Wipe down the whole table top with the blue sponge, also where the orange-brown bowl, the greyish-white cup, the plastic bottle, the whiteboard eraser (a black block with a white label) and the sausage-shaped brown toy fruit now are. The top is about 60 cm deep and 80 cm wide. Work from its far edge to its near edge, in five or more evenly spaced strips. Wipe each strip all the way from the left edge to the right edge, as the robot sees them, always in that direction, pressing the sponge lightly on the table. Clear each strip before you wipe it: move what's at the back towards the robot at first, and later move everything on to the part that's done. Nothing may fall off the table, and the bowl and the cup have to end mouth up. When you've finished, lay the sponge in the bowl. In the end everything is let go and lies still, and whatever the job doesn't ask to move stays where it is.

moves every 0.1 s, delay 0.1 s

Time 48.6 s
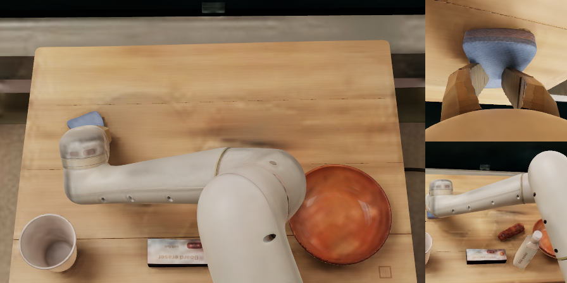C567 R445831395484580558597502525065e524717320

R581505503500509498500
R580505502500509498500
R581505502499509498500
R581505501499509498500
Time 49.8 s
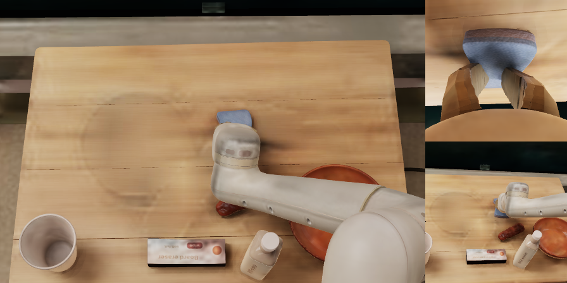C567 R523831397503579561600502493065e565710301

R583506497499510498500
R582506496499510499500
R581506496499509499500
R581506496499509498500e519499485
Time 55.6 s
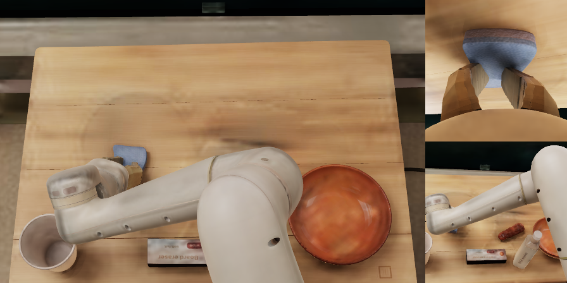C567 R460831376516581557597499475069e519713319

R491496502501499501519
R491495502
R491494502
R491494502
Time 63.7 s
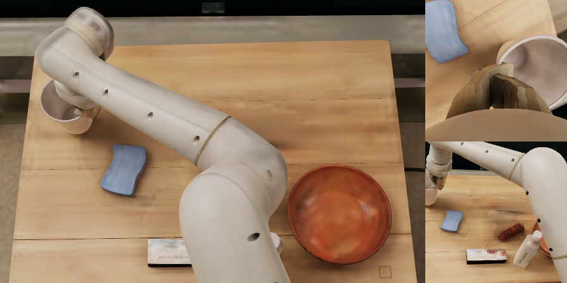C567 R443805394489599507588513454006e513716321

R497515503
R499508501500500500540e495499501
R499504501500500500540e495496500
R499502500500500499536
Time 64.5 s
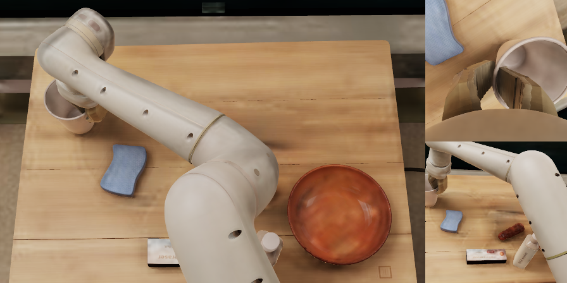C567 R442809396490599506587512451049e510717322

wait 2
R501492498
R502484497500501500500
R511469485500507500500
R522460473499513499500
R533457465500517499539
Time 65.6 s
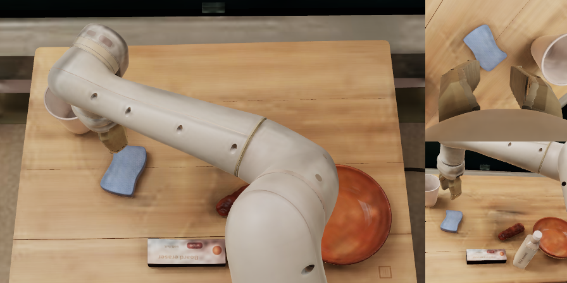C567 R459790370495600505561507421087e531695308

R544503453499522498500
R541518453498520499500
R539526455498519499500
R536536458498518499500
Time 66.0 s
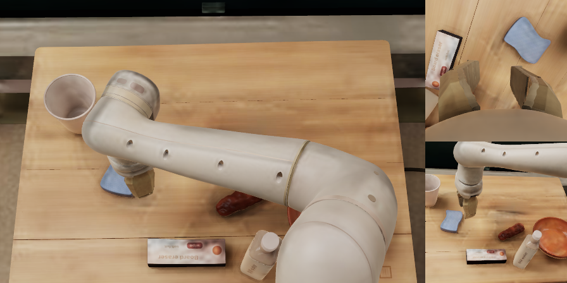C567 R475796351499600504534504406088e544687299

R534540461498517499500
R531543464498515499500
R528545467498514500500
R520534476498510500500
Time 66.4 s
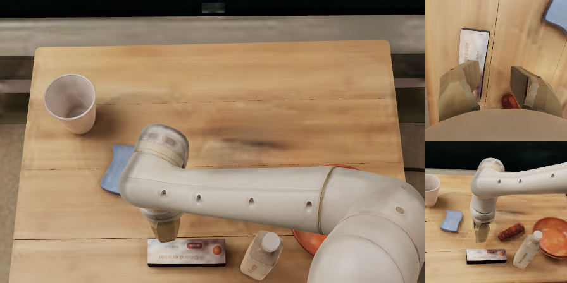C567 R486813337500600502511502401088e552688295

R514523484499506500500
R505511493
R502504497
R500501500
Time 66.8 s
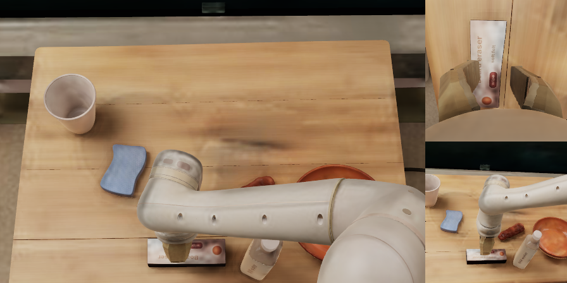C567 R489818333501600501506501400088e554690295

hold
R503505496499501500500
R506509492499503500500
R508518490499503500500
R508526490499503500500
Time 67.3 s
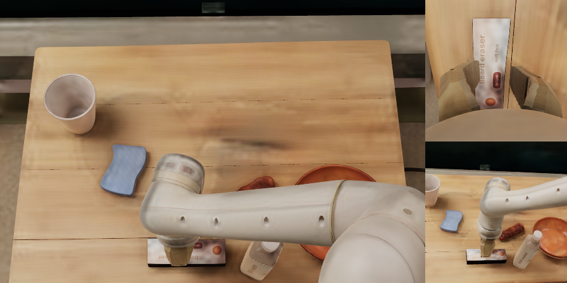C567 R491822331501600501504501400088e555692296

R506525493
R504521496
R502514498
R500510498
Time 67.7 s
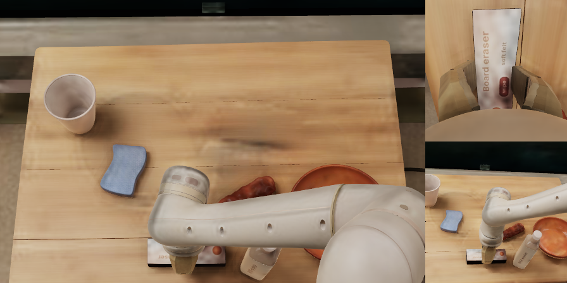C567 R492829329501600500501500400088e556695298

R500505499500500500460
R500503499500500500460
R500501499500500500460
R500501500500500500460
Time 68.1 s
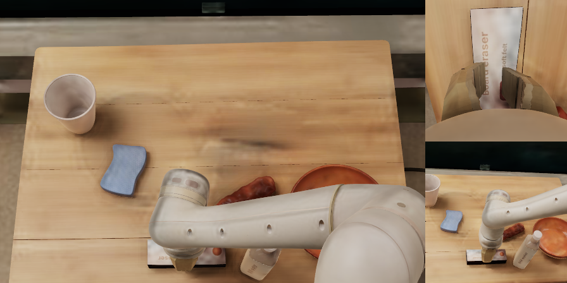C567 R492831329501600500501500400053e555696299

R500500500500500500460
R500500500500500500460
R500495500500500500460
R500491500
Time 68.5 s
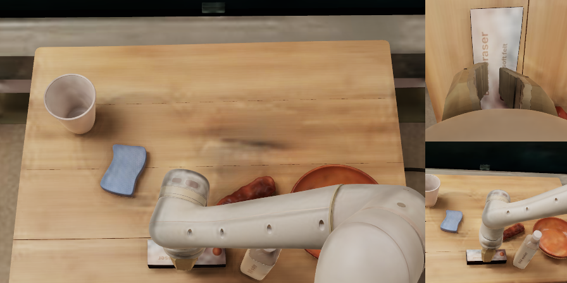C567 R492831329501600500501500400049e556695298

R500480500
R500472500
R501475502
R501482502
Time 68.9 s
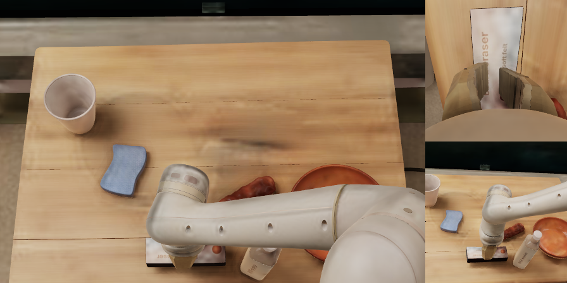C567 R492824328501600499502499400049e556692296

R500490502
R500495502
R500498501
R500498500
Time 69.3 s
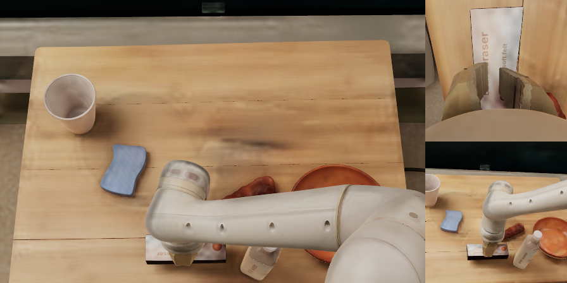C567 R492821329501600500502500400049e556690294

R500498500
hold
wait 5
R500497509
R501495518
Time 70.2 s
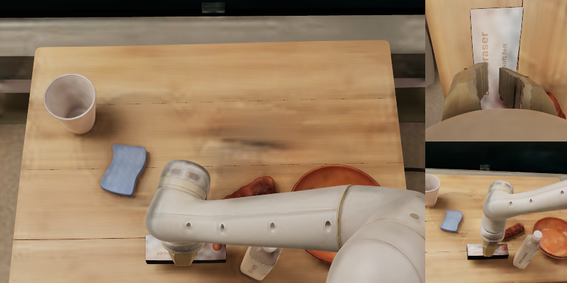C567 R492820330501600500502500400049e556691294

R502491537
R501489550
R500490561
R500493563
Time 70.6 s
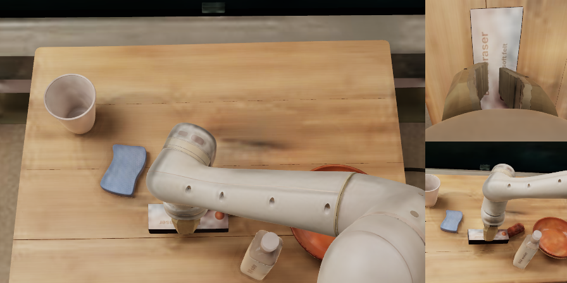C567 R494815349501600500502500400049e554693298

R500499564
R500504564
R499515562
R499523561
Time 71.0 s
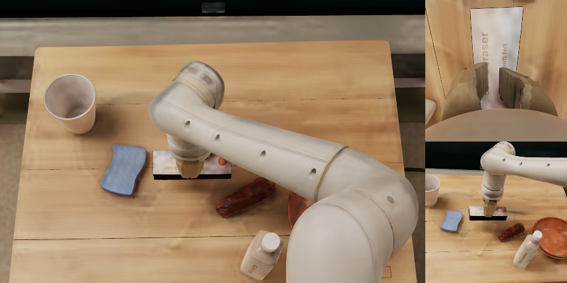C567 R495814376500600501501501400049e546703308

R498532551
R498536542
R498534525
R498530512
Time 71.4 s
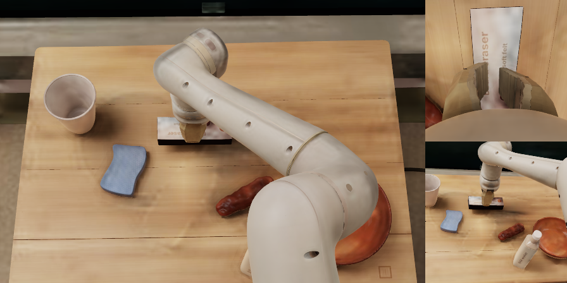C567 R495825394500600501501501400049e538716317

R498521504
R498514501
R499507501500499500539
R499504501500499500539
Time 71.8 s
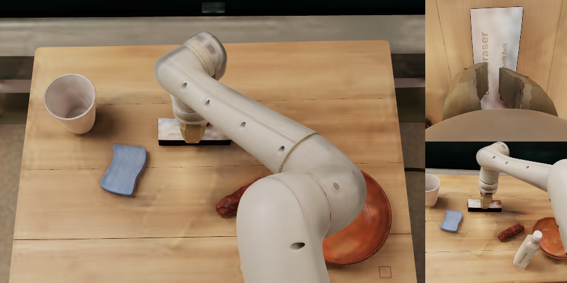C567 R495830395500600500501500400054e536721319

R499503500500500500533
R499503499500500499514
R499503499
R499503499
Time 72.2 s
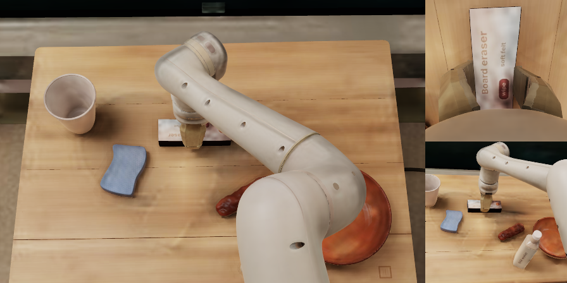C567 R495830395500600500501500400087e536721319

R500502500
hold
hold
hold
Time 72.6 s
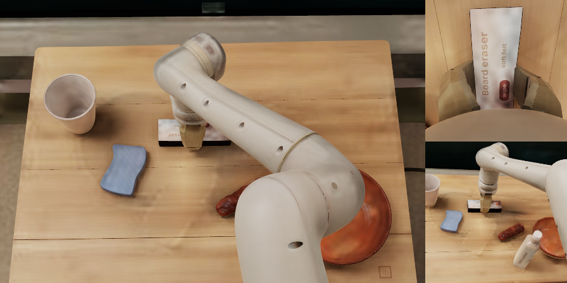C567 R495831395501600500501500400087e536720319

R501491499
R502482498
R511465486500495501500
R520455473500490501500
R534459462501486500494
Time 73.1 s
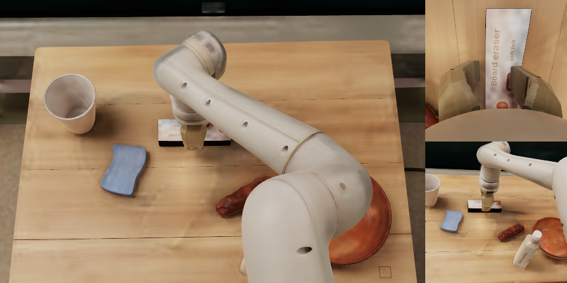C567 R498821389501600499510499400087e541713314

R539469454501484500494
R542488451501484501500
R541500453501484501500
R532508464500488500500
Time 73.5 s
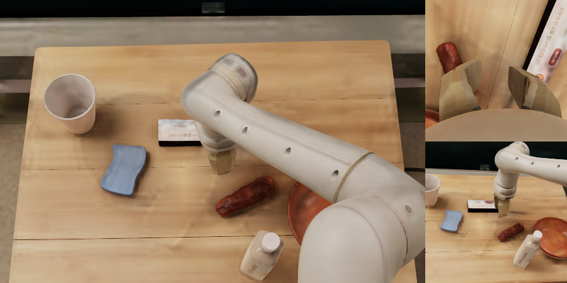C567 R512816369500600500534500406082e556701302

R521507478500493500500
R508504490
R504500497
R501498500
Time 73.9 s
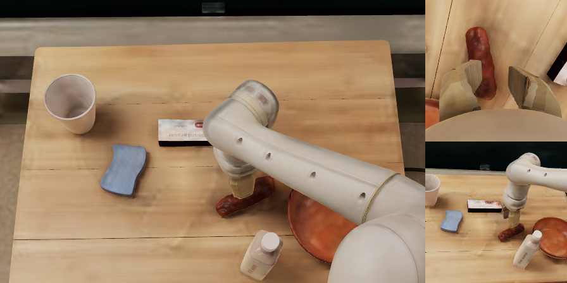C567 R517819364501600500540500408082e562699297

R501498500
R501498500
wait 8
R503504496500498500500
R507509491500496500500
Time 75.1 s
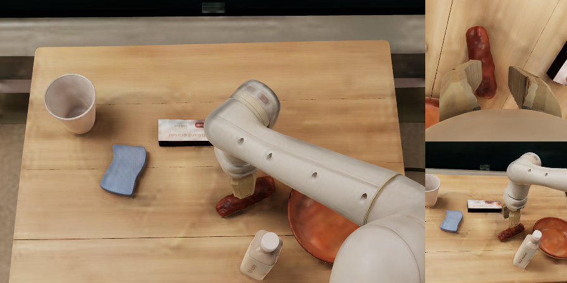C567 R517818363500600500541500409082e563699297

R511520487500494500500
R513529485500493500500
R509529488499496500500
R505524493
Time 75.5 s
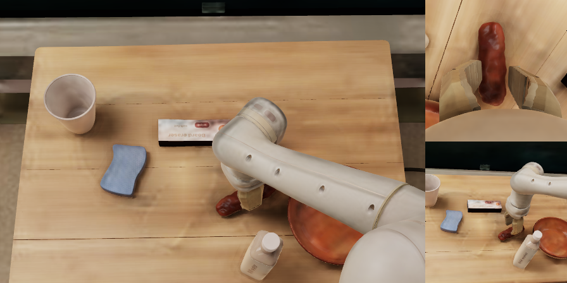C567 R521827359500600501548501412082e566701296

R502516497
R502512498
R501506499500500499460
R500504499500500499460
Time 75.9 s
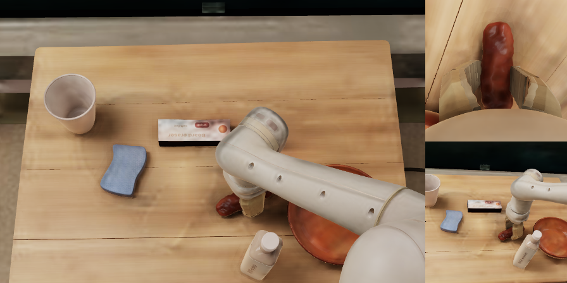C567 R522831358500600501548501413069e567704297

R499502500500500500460
R499501500500500500460
R500501500499500500460
R500501500499500500460
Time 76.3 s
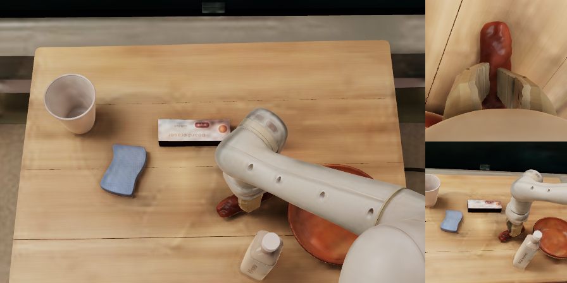C567 R522832358500600501549500413042e567704297

R500496500500500500460
R499491500
R500480500
R500472500
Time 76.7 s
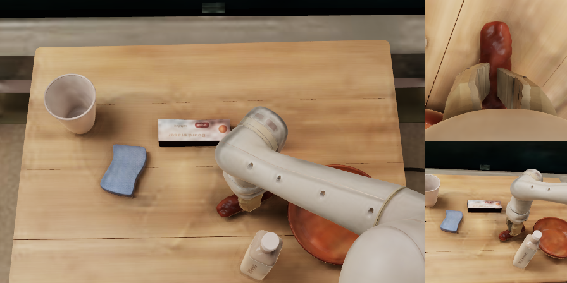C567 R522829358500600500549500413042e566702296

R501476501
R501483501
R501491500
R500495500
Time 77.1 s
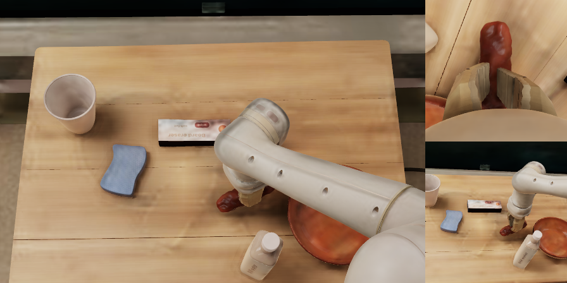C567 R522822358500600501549500413042e567699294

R500498500
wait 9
R504499508500503500490
R508499516500506500490
R518501534500513500490
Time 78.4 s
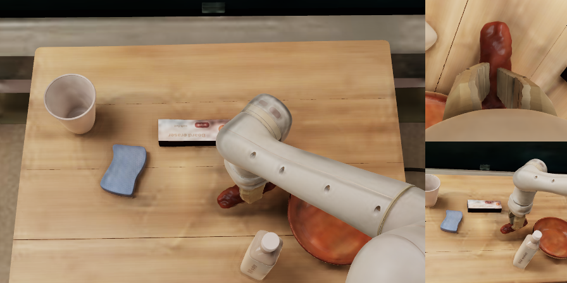C567 R524820361500600501545501411042e566700295

R523502548499518500490
R527505556499521499490
R526508558500522499490
R522516551500519500490
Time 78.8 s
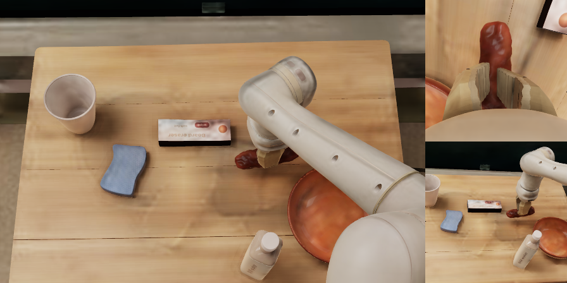C567 R533820380500600501521501402042e564707301

R520523544499516500490
R512528526499510500490
R504529513499504499490
R500522503
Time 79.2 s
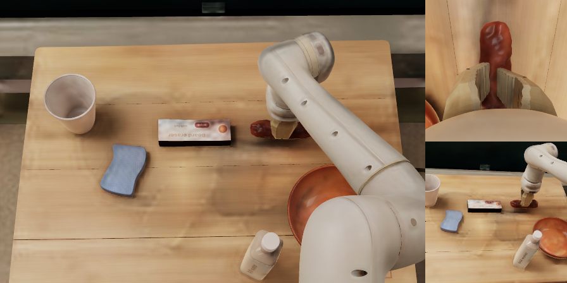C567 R541827395500600501502501400042e559719309

R498515501
R499508500500500500540
R499504501500500500540
R499502500500500500536
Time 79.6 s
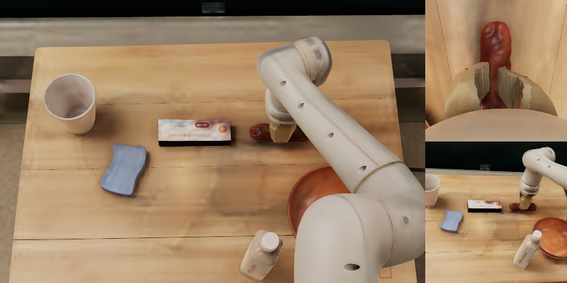C567 R541831396500600500501500400065e558723311

R499502500500500500516
R499503499
R499503499
R500502499
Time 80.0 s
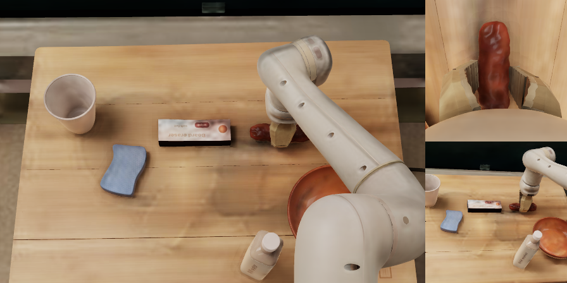C567 R541831396500600500501500400081e558723311

hold
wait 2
R500490498500499499500
R501479497499498499500
R505461485496485496475
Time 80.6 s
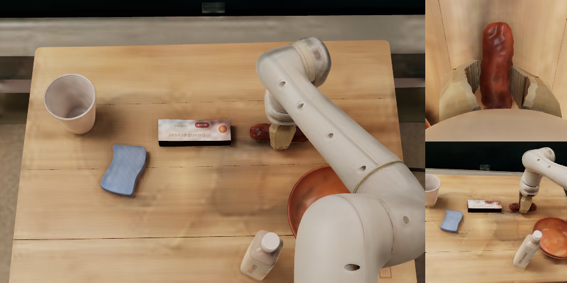C567 R541829394501600499503499400081e558719310

R508451472493474493475
R511457463492468490485
R512468460492466488500
R511484458494466487500
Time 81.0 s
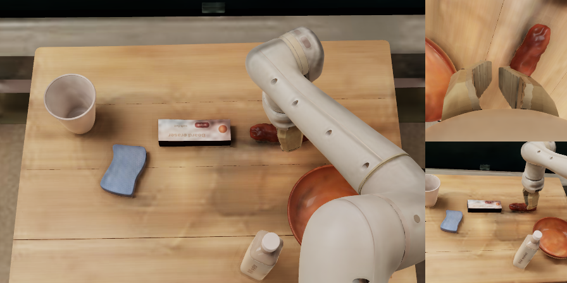C567 R544815380517598490545483412057e558707305

R511492460496466487500
R509499469497475490500e497471486
R506501480499485494500e496480491
R503499492500492497500
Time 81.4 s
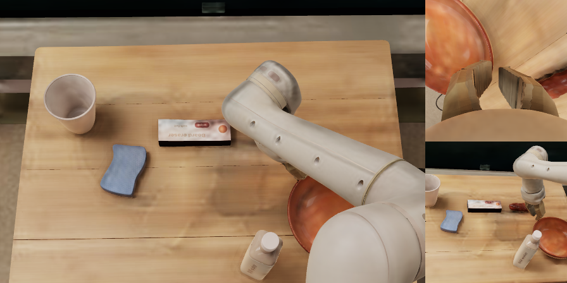C567 R548815367534594495570472434057e557697300

R500498498500497499500
R499498501
R499498501
R499498501
R499498501
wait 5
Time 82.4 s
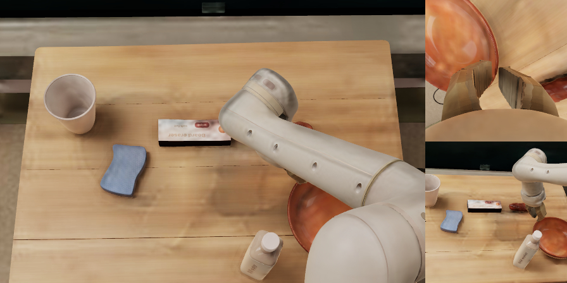C567 R548814366535594496571471436057e557695299

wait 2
R501502496500497498500
R502504492500493497500
R501514488500490496500
R502522486500489495500
R502524488500493497500
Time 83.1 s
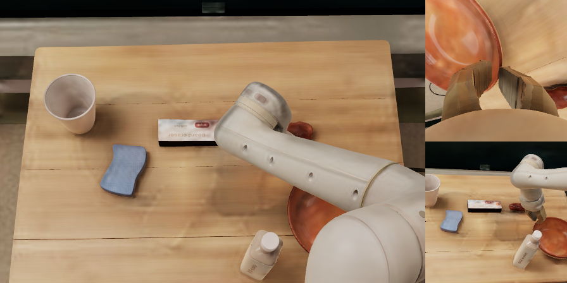C567 R549818363541591502577467445057e557695299

R500522493
R500516497
R501511498
R501506498499500500460
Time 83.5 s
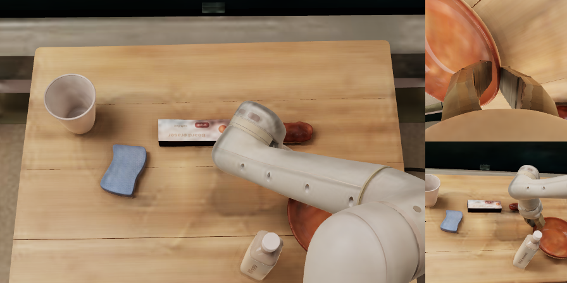C567 R549824361541591503578466447057e556696300

R501504499499500500460
R501502499500500500460
R501502499500501500475
R501501499500501500490
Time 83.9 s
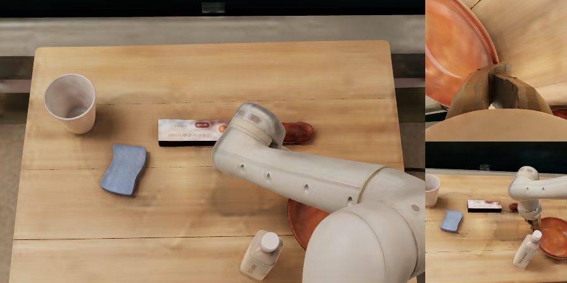C567 R549825361541591503578466448008e556697301

R501500499500501500494
R501496499500500500494
R501491499500500500494
R501480500
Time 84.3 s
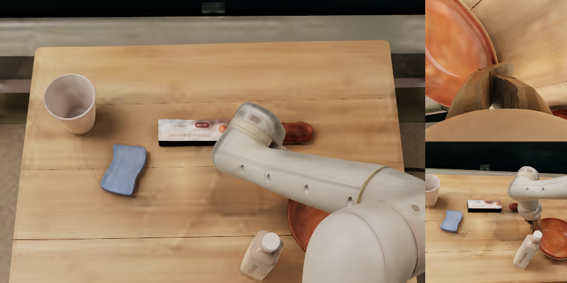C567 R548824361541591502578466448007e556696300

R502471501
R502474502
R502481502
R502490501
